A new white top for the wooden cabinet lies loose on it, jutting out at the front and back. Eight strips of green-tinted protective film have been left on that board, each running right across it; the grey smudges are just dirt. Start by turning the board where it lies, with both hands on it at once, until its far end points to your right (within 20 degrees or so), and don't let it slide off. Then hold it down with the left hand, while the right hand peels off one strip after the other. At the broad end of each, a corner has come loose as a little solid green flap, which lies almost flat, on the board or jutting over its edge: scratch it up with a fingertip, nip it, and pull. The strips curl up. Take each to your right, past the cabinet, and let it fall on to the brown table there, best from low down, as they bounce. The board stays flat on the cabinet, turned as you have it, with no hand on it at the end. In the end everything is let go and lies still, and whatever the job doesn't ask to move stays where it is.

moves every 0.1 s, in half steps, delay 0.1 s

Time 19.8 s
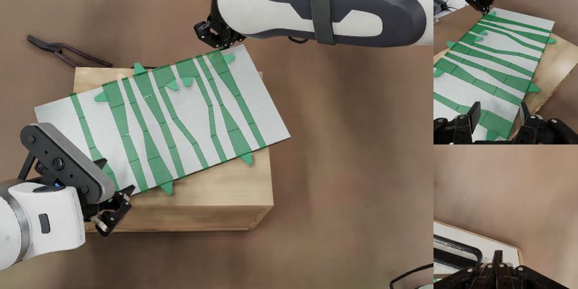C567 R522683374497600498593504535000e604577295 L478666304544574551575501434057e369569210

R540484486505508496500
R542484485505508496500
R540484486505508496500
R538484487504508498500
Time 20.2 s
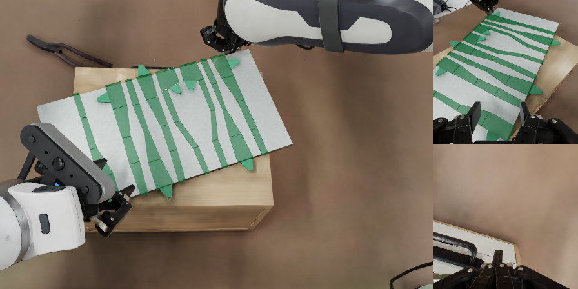C567 R526683372498600499594502533000e606575292 L478666304544574551575501434057e369569210

R529484491504506498500
R522484494
R516484497
R511484499
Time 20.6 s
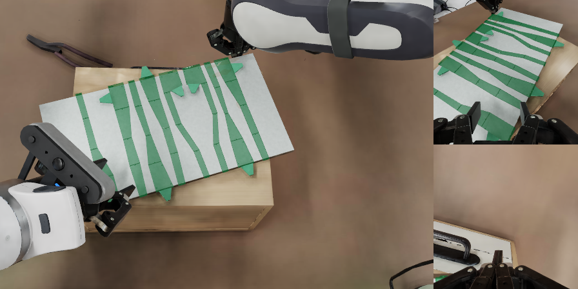C567 R528682370499600499595502532000e607574290 L478666304544574551575501434057e369569210

R511486499
R509486500
R506490499
R502494499
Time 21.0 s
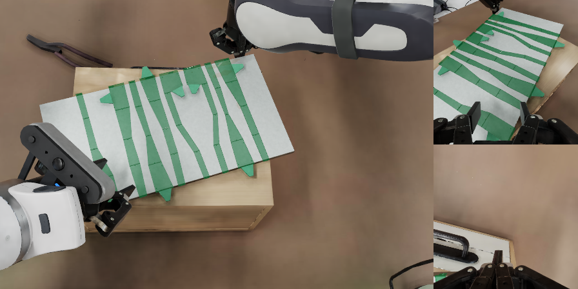C567 R529681371499600500595501530000e608573289 L478666304544574551575501434057e369569210

hold
hold
hold
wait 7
L488500508495504504460
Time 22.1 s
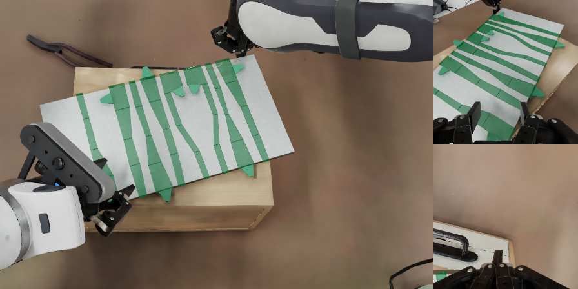C567 R529680371499600501595501530000e608572289 L478666304544574551575501434057e369568211

L478500515493508510460
L451504527484518523460
L429508537478528532460
L415508544472536539466
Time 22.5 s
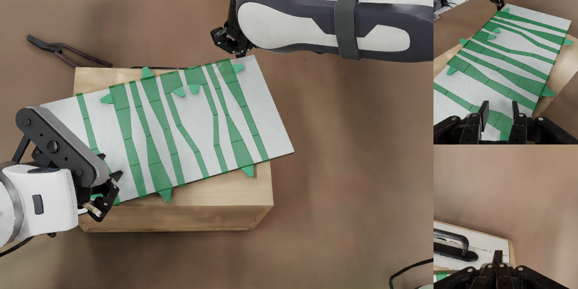C567 R529681370499600500595501530000e608572289 L472665309539580545572504431025e366567215

L409508547469540543476
L409506547469542543485
L412504548469542543495
L412504548467544544500
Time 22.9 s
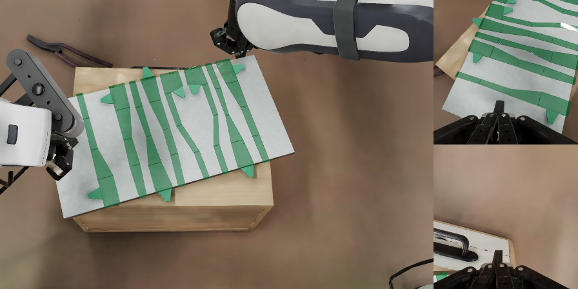C567 R529681370499600500595501530000e608573289 L455666319526593527559507419000e361564223

L412504552467544544500
L412508558467542544500
L416514561465542543500
L449538548472532531500
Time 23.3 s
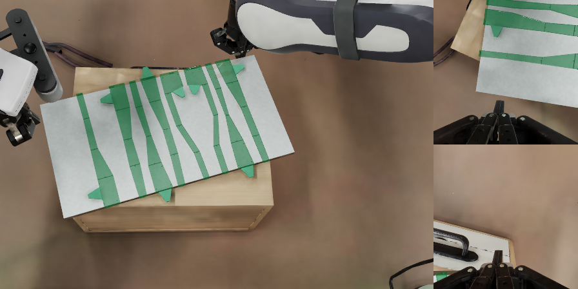C567 R529681370499600500595501530000e608573289 L439666328507599509542506409000e365561232

L481562535482522517500
L504568514488516508500
L511562499493512503500
L514548498497510499500
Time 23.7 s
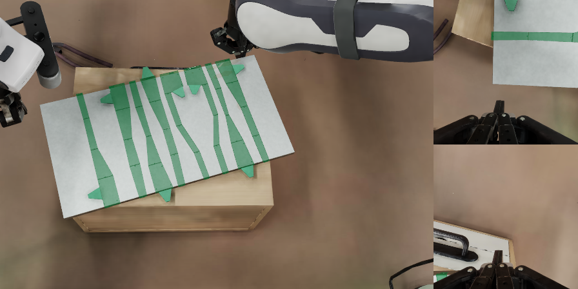C567 R529681370499600500595501530000e608573289 L435675333499600501536501407000e370560243

L514536496499510498500
L516522497501510497500
L520512495502508499500
L522506496502508499500
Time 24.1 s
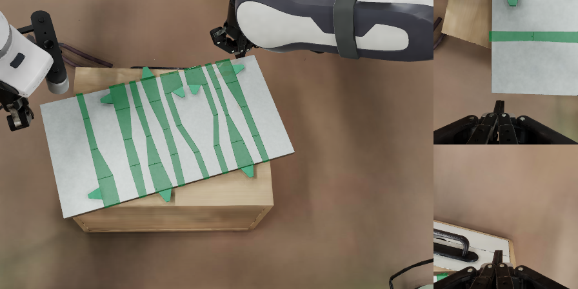C567 R529681370499600500595501530000e608573289 L436680334499600500535501407000e373559247

L527502496502508499500
R506500499 L530498499501508497500
R513502500500504500500 L531498501501508497500
R523500498 L533498504499510498500
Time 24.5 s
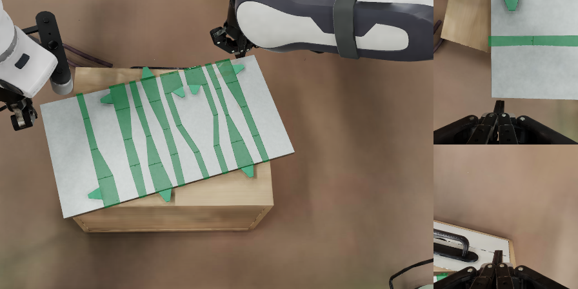C567 R529681371499600500595501530000e608573289 L437679335499600501534501406000e373560249

R531500496500508500500 L536498507499512498500
R541500490500508500500 L540498510499514498500
R552500484500510500500 L540498510500516500500
R558496477502510499500 L544498508499518498500
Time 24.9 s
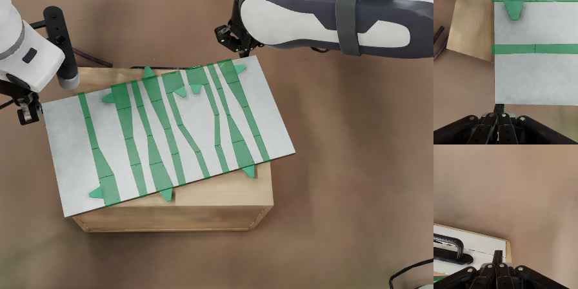C567 R532682371499600499596501526000e608572289 L440679337499600502532502405000e375560251

R563494475503512501500 L545498508499520498500
R563492469504512503500 L547498507497520499500
R560492468504512503500 L546498505497520499500
R556494465505512502500 L546498503497522499500
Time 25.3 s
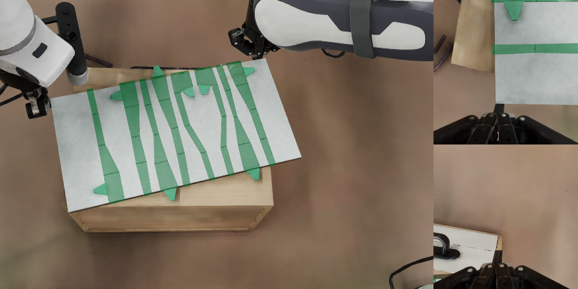C567 R539681369500600498598500521001e611570286 L443679340499600502527502404000e377560254

R553496462506514504500 L545498501497522499500
R548496460506514504500 L544498499497522499500
R547498458506512504500 L540498497497522499500
R539498464506510504500 L537498494497518499500
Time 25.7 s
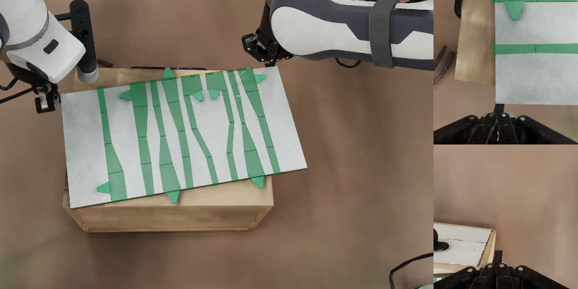C567 R544681365500600498599500515000e614567281 L447679343499600502521502402000e379561258

R533498471506508504500 L531498490497516499500
R526498479505506502500 L525498488497512499500
R520500486505504502500 L522498485497512499500
R515502491505502502500 L519498484497510499500
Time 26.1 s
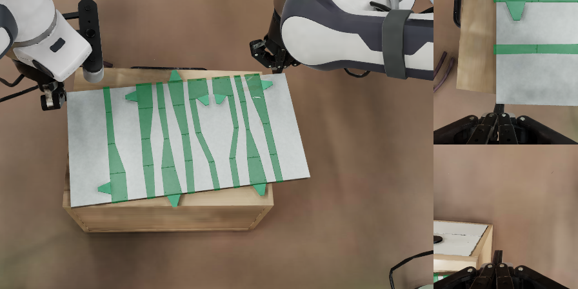C567 R547680362500600498599500512000e615566278 L449679344500600502518502402000e380561259

R515502493505502502500 L517498483498510501500
R515502493505500502500 L517498483498510501500
R513502494505500502500 L517496483497508499500
R513500494 L512496488
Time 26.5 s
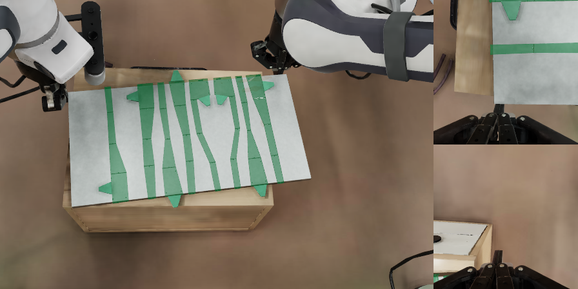C567 R547681362500600499599500511000e616565277 L450679342499600502515502401000e380561259

R509498496 L507498492
R505498496 L505498496
hold
hold
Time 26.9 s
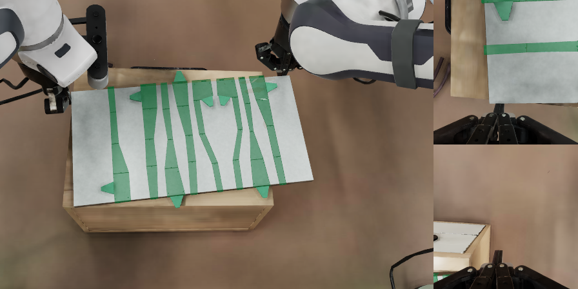C567 R549680361499600501599501511000e617565275 L451679342499600502513502401000e380561259

hold
R496502502
R497502504
R499502503
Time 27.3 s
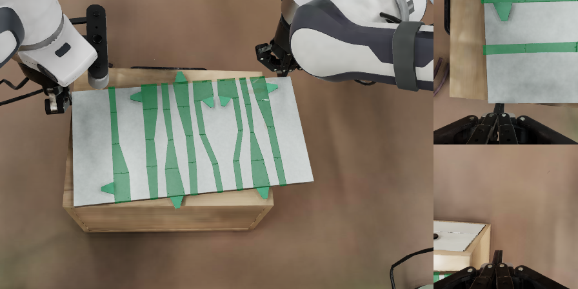C567 R549680361499600501599501511001e617564275 L451679341500600501513501401000e380561259

R499502503
R499502503
R499502503
R499496507 L498488501500500491500
R498488510 L496474502502502481500
R499464512 L500452496505504463500
R499442512 L500432491509506449500
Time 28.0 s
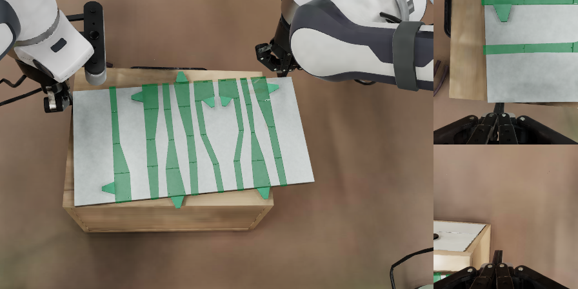C567 R548680361499600501599501511000e617564275 L453677341508600498513497401000e378561257

R500420504 L508436470512506441500
R500406496 L513452448513506439500
R494416478497500512531 L521472431513506439540
R487430462495500527531 L525488422512506441540
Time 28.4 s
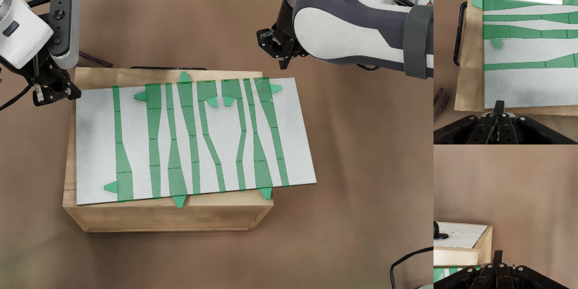C567 R547669363498600502599502511003e619563272 L459668337540591499508495400003e372560249

R484456448492500539529 L526496424512504441540
R490476441492500544520 L527498426512504441540
R496504449496502535511 L526500428511504442535
R501524460499502522500 L524500429511504444526
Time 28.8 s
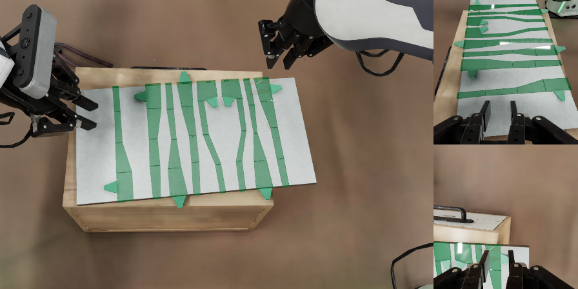C567 R543664356478598497597522511032e622562266 L468667326569572500503496400039e366560245

R505536473501502513500 L520518438509504454517
R503542483503500505500 L517534441509502463508
R500534491 L505546458505502478500
R495526494 L495556476502502490500
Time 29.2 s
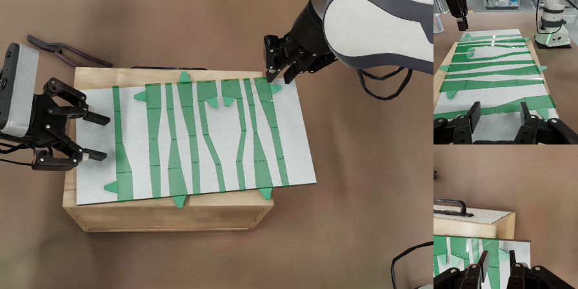C567 R545670353475597497596525511032e623561263 L474669318584554502502501400057e364560247

R492518497 L489552490
R490516498 L489544494
R488514499 L489536494
R488514499 L489530496
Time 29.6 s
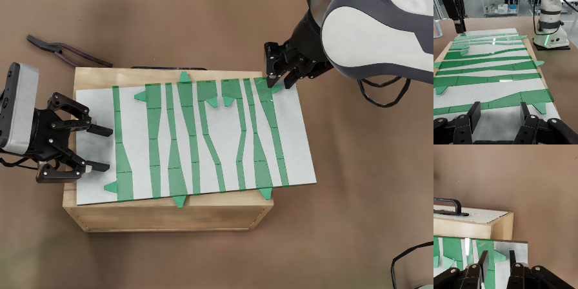C567 R545673353475597497596525511032e622561263 L474674317585552501501501400057e367559249

R488512499 L489526496
R488512499 L489524496
R488508499 L488524497
R488506499 L488526497
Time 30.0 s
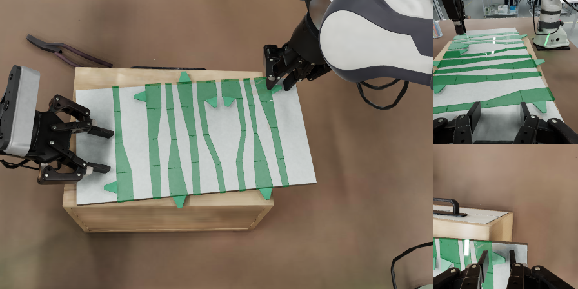C567 R545674353475597498596525511032e622561264 L474674317586551501501501400057e367559250

R488506499 L488526497
R488506499 L488526497
R490506498 L487526495
R495506498 L487526495498500505500
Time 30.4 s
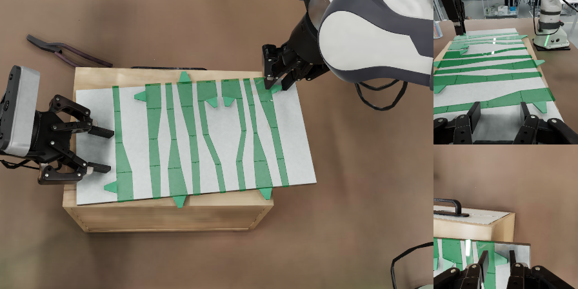C567 R544674352474597498596526511032e622561264 L474674317586551501501501400057e368559250

R500506500 L487526495498500505500
R502506499 L487524495499500507500
R503506501 L487524495499500507500
R503506501 L487524495499500507500
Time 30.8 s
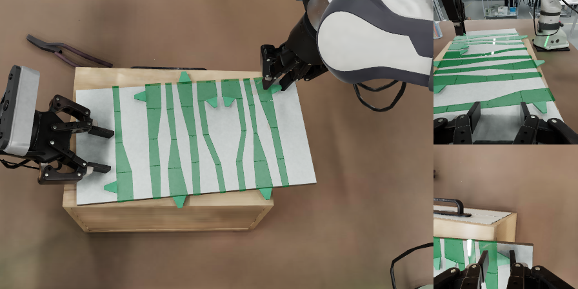C567 R543674352473596498596527511032e622561264 L474674317586551501501501400057e368559250

R503506501 L487524495499500507500
R503506501 L487524495499500507500
R503506501 L487524495499500507500
R503506501 L487524495499500507500
R503506501 L487524495499500507500
R504502500 L487524495499500507500
R507498501 L487524495499500507500
R507492497 L487524495499500507500
R506484493498502501500 L487524495499500507500
R510484493 L487524495499500507500
R513484494 L487524495499500507500
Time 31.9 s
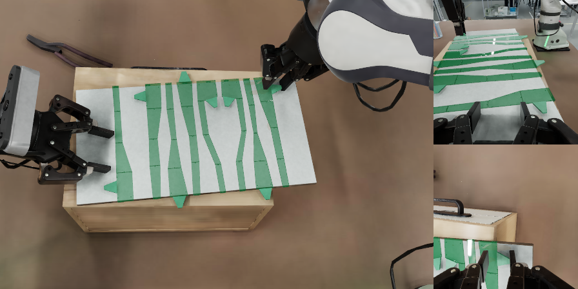C567 R543674352473596498596527510032e622561264 L474674317586551501501501400057e368559250

R515484493 L487524495499500507500
R517484494 L487524495499500507500
R516488492 L487524495499500507500
R516490492 L487524495499500507500
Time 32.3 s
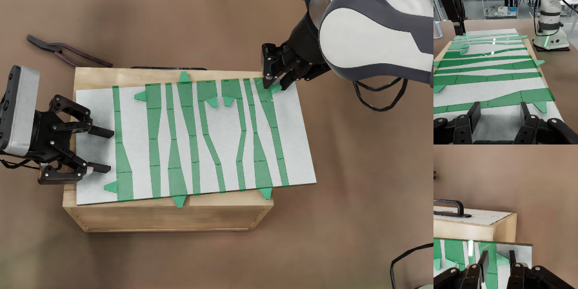C567 R544674353472596498596528510032e622561264 L474674317586551501501501400057e368559250

R514494491 L487524495499500507500
R514498491 L487524495499500507500
R514502491 L487524495499500507500
R514506491 L487524495499500507500
R514506491 L487524495499500507500
R514506491 L487524495499500507500
R514506491 L487524495499500507500
R514506491 L487524495499500507500
R514506491 L487524495499500507500
R514506491 L487524495499500507500
R514506491 L487524495499500507500
R514506491 L487524495499500507500
R514506491 L487524495499500507500
R514506491 L487524495499500507500
R514506491 L487524495499500507500
R514506491 L487524495499500507500
R514506491 L487524495499500507500
R512502488 L487524495499500507500
R511500486 L487524495499500507500
R516500486 L487524495499500507500
R520500486 L487524495499500507500
R517500485 L487524495499500507500
R513500485 L487524495499500507500
R508500485 L487524495499500507500
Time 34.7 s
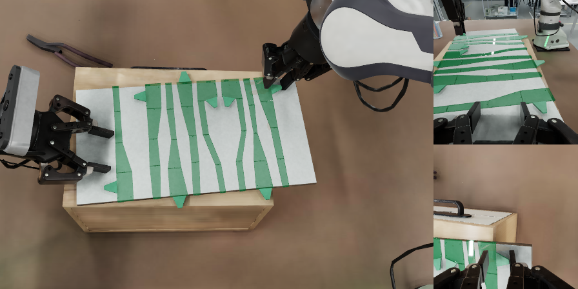C567 R544674353472596498595528510032e622561264 L474674317586551501501501400057e368559250

R507500486 L487524495499500507500
R506500484 L487524495499500507500
R504500485 L487524495499500507500
R504496485 L487524495499500507500
R504492485 L487524495499500507500
R501490484 L487524495499500507500
R501486484 L487524495499500507500
R500484485 L487524495499500507500
R500482485 L487524495499500507500
R498480486 L487524495499500507500
R499480487 L487524495499500507500
R499480487 L487524495499500507500
